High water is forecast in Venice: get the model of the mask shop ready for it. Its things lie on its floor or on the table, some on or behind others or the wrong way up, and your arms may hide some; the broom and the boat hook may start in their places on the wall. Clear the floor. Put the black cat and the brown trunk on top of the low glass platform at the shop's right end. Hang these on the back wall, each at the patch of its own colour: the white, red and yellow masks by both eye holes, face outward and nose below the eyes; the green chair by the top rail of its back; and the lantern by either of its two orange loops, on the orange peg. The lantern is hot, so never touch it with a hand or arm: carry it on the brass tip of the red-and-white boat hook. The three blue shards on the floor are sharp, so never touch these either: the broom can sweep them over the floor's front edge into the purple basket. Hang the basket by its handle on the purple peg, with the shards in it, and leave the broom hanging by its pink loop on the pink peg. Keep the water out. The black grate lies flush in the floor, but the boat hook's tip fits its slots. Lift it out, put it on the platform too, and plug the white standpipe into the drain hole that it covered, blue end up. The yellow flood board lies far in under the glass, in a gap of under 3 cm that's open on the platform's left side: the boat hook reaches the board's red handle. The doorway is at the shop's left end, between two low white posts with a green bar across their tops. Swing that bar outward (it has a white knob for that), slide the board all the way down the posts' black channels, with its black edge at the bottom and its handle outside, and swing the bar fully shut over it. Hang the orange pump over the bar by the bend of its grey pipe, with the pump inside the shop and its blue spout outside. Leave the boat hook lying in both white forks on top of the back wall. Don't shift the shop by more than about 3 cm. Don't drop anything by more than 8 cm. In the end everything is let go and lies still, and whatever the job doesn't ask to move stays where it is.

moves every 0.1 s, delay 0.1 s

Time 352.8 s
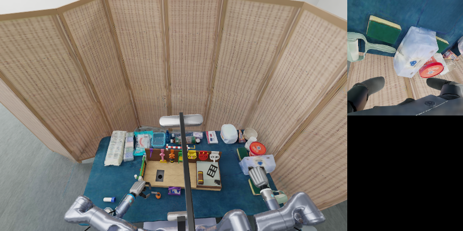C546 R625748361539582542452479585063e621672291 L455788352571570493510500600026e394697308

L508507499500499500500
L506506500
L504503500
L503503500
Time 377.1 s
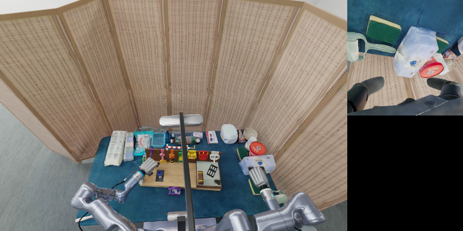C546 R625748361539582542452479585064e621672291 L462771383523596514562474574043e400687318

L499500488512511507517
L502501485513512506513
L503503483513511506517
L504506483513510506514
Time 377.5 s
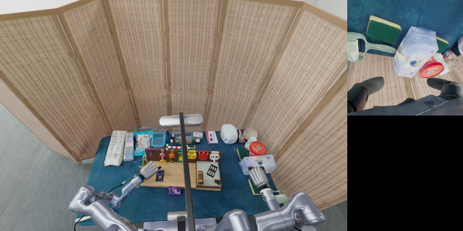C546 R625748361539582542452479585064e621672291 L463770378517594529576469557061e398690316

L507508481513510506518
L508510479513510507514
L511512477513510507516
L513514476513509506512
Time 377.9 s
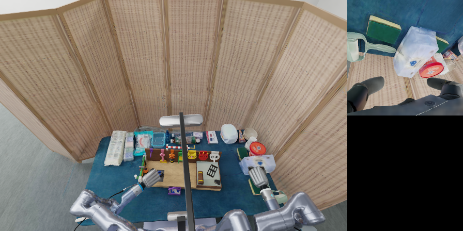C546 R625748361539582542452479585064e621672291 L466773371512588546587469538081e397697314

L516517475513509506514
L518519474513509507511
L520520475512508507508
L521521476511507507505
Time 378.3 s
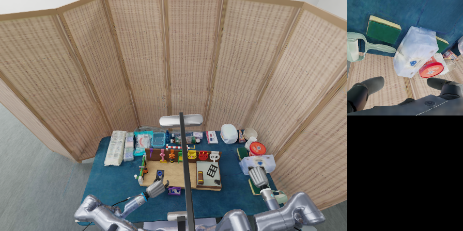C546 R625748361539582542452479585064e621672291 L472778362510579560594473521093e398707312

L516516482507505505500
L516517483507504504500
L519519482510505506500
L519519482508505505500
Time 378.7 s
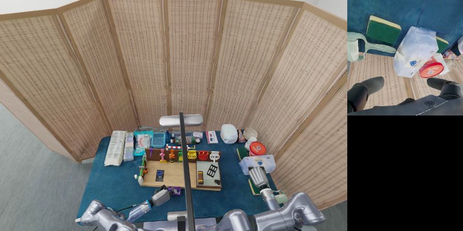C546 R625748361539582542452479585064e621672291 L479785355507570571597479510095e401717309

L518519486508505506500
L518520488509505506500
L518519487507504505500
L511512492504502504500
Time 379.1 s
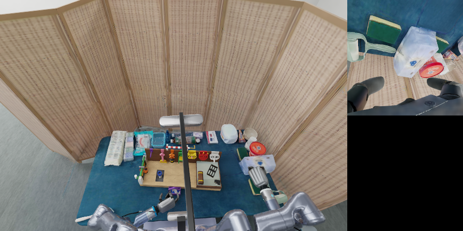C546 R625748361539582542452479585064e621672291 L487793349507561579599488500095e407727307

L510510495503502503500
L509510498505503503500
L509510497504503503500
L507508498504502503500
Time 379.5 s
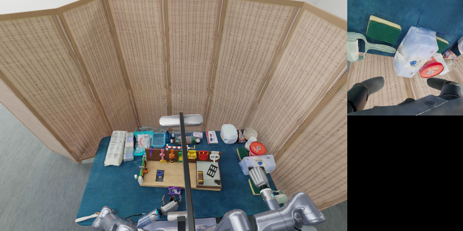C546 R625748361539582542452479585064e621672291 L492798347507555583600494496095e411732305

L507507498503502503500
L504505499
L503504501502501501500
L503505503503502502500
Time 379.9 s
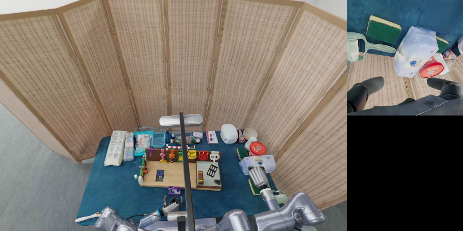C546 R625748361539582542452479585064e621672291 L494800347506552585600498494095e413734305

L504505503503502503500
L504504503503502502500
L503503502
hold
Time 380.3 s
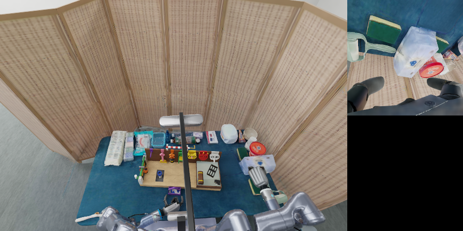C546 R625748361539582542452479585064e621672291 L495802348507549587600501492095e415735306

hold
hold
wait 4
L501502505499499501500
L501505509
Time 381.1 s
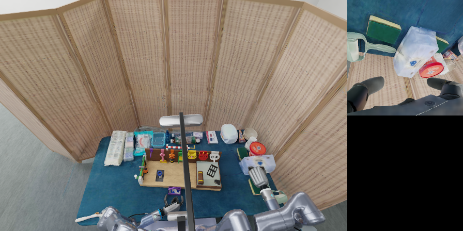C546 R625748361539582542452479585064e621672291 L495802349507549587600501491095e415735306

L501504510
L500504508499500500500
L500502505
L500502505
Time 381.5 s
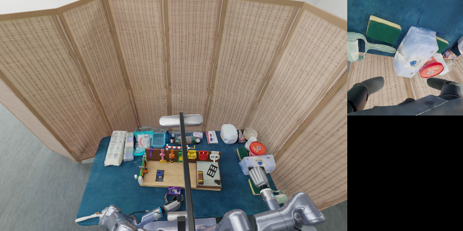C546 R625748361539582542452479585064e621672291 L495804352507550586600501491095e417735308

L501502506
L501503507
L500503507
L500502505
